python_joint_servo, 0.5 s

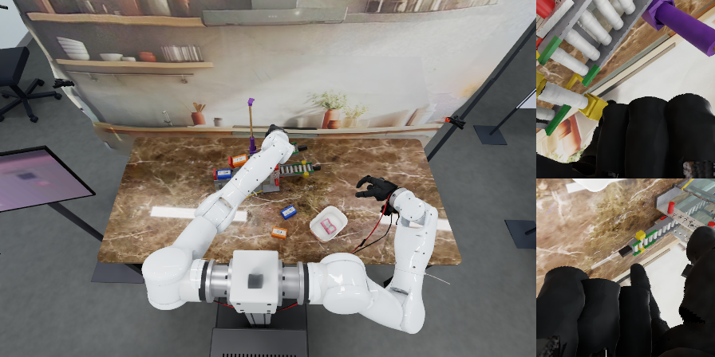R joints -104 -45 125 -103 -2 0 59, 396 -383 268, 12 93 -34, -84 28 47, 50, tips -7 -109 213, 5 -178 200, -24 -127 100, -12 -128 91, 9 -120 81. L joints 32 -101 -47 -61 93 10 -66, 611 -47 271, 2 3 -100, 99 14 3, 87, tips -72 83 200, -37 189 204, -28 125 101, -16 123 93, 2 118 87. Camera -164 -33 1264, 53 1 -85, 3 -100 0
right.servo_j([-1.819, -0.787, 2.175, -1.803, -0.039, 0.008, 1.035])
right.gripper.move(0.050)
right.move_thumb(-0.007, -0.109, 0.213)
right.move_index(0.005, -0.178, 0.200)
right.move_middle(-0.024, -0.127, 0.100)
right.move_ring(-0.012, -0.128, 0.091)
right.move_little(0.009, -0.120, 0.081)
left.servo_j([0.560, -1.756, -0.824, -1.058, 1.619, 0.183, -1.145])
left.gripper.move(0.087)
left.move_thumb(-0.072, 0.083, 0.200)
left.move_index(-0.037, 0.189, 0.204)
left.move_middle(-0.028, 0.125, 0.101)
left.move_ring(-0.016, 0.123, 0.093)
left.move_little(0.002, 0.118, 0.087)

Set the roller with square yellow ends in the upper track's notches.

right.gripper.move(0.049)
right.move_thumb(-0.007, -0.108, 0.213)
right.move_index(0.006, -0.177, 0.199)
left.servo_j([0.567, -1.760, -0.814, -1.039, 1.627, 0.186, -1.123])
left.gripper.move(0.081)
left.move_index(-0.036, 0.189, 0.204)
left.move_little(0.002, 0.118, 0.086)
